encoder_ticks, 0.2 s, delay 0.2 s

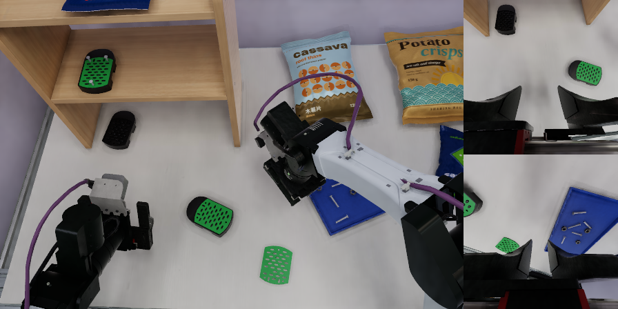R joints 37 112 81 -48 -1 0, 298 -81 62, 16 13 -98, 59 -81 -1, 34. L joints -11 37 16 -15 -3 -3, 234 269 88, 81 -9 -58, -11 -99 0, 82. Camera -14 -12 852, 46 9 -88, 4 -100 -8
2465,3317,2970,1500,2041,2053,34,1924,2470,2232,1879,2008,2020,82

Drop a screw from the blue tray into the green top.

2373,3378,3025,1341,2039,2046,24,1924,2470,2232,1879,2009,2020,82
